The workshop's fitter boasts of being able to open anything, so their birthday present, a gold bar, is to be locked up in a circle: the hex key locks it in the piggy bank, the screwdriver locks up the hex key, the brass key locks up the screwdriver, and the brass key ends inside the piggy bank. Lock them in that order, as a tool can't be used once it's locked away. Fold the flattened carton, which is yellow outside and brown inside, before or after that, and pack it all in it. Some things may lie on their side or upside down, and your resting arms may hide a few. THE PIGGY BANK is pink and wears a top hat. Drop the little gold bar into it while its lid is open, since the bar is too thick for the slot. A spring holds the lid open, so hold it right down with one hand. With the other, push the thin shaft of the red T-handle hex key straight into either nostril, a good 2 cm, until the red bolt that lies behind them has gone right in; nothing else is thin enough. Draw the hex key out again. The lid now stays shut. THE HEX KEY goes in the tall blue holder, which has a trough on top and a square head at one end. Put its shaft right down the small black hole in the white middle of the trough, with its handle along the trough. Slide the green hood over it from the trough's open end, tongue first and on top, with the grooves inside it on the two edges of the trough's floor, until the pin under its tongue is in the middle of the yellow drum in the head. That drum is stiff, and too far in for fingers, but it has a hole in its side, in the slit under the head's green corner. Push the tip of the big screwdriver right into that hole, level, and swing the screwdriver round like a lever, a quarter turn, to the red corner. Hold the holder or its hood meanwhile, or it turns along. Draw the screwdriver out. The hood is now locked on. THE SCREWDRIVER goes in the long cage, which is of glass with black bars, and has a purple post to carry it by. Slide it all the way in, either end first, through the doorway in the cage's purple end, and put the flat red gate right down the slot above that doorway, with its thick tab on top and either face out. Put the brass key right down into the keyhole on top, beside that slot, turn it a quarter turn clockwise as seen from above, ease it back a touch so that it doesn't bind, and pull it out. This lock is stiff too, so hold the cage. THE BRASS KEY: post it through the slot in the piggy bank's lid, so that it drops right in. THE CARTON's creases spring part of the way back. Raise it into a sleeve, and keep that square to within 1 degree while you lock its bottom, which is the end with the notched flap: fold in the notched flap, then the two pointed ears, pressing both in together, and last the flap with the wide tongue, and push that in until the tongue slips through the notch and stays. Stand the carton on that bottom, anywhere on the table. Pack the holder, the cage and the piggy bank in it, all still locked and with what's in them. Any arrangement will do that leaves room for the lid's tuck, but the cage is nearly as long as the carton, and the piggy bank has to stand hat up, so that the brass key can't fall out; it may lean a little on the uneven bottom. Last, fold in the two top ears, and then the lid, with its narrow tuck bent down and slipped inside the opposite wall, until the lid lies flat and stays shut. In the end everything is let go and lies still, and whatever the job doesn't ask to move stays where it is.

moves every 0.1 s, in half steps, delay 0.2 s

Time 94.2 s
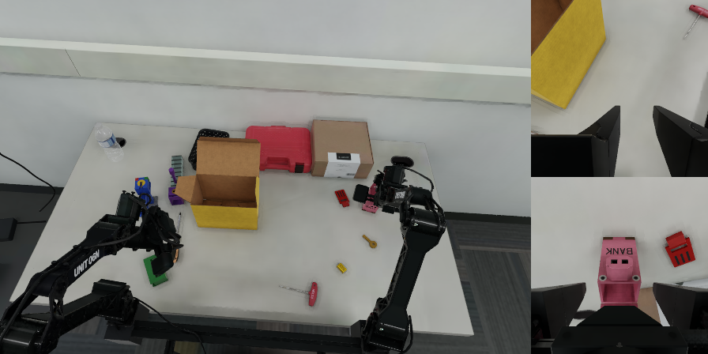C557 R609761397515587547405500530076 L443729340559578521536498407024

R510510523
R510508521
R505502518
R505500516
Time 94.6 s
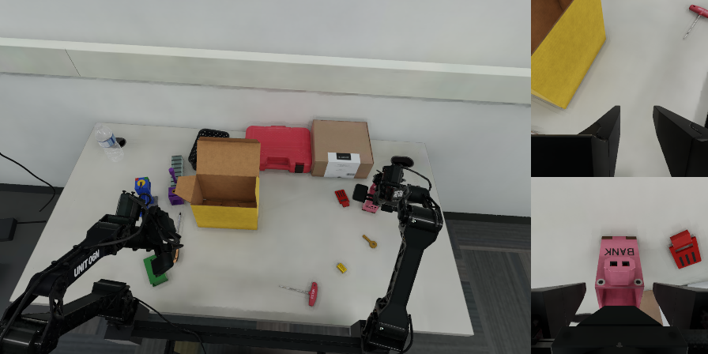C557 R610765399515587547405500530076 L443729340559578521536498407024

R505500514
R505500514
R505500514
R505496514
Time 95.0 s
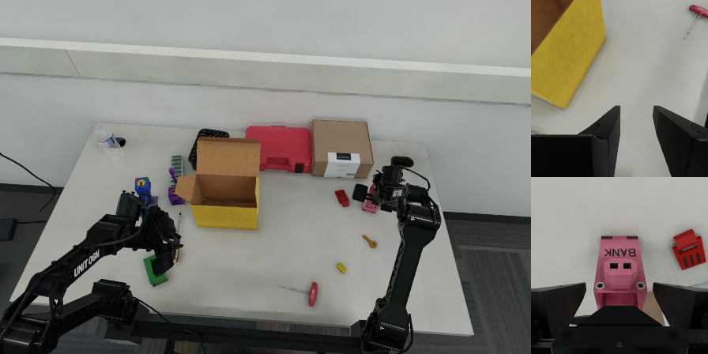C557 R610767401515587547405500530076 L443729340559578521536498407024

R503496512
R505494512
R503492510504500498460
R503492508504500498460
